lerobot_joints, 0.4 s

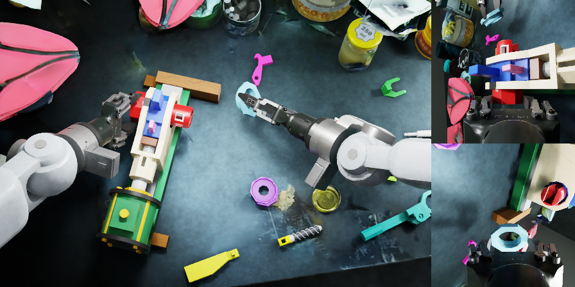R joints 6 32 -90 103 -40 -20 3, 531 -148 106, 71 50 -49, 10 63 77, 68. L joints -3 -35 71 -99 1 10 19, 561 81 126, 50 -53 -69, -64 32 -70, 56. Camera 91 33 1278, 30 -7 -95, -23 -97 0
{"right_j1.pos": 5.9, "right_j2.pos": 31.9, "right_j3.pos": -90.2, "right_j4.pos": 103.5, "right_j5.pos": -40.1, "right_j6.pos": -20.5, "right_j7.pos": 3.0, "right_grip.pos": 67, "left_j1.pos": -3.2, "left_j2.pos": -35.5, "left_j3.pos": 71.1, "left_j4.pos": -98.5, "left_j5.pos": 0.9, "left_j6.pos": 9.6, "left_j7.pos": 18.9, "left_grip.pos": 55}

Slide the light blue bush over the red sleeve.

{"right_j1.pos": -15.0, "right_j2.pos": 38.7, "right_j3.pos": -79.1, "right_j4.pos": 98.8, "right_j5.pos": -28.8, "right_j6.pos": -28.1, "right_j7.pos": 29.8, "right_grip.pos": 26, "left_j1.pos": -3.2, "left_j2.pos": -35.7, "left_j3.pos": 71.2, "left_j4.pos": -98.6, "left_j5.pos": 0.9, "left_j6.pos": 9.8, "left_j7.pos": 19.1, "left_grip.pos": 15}
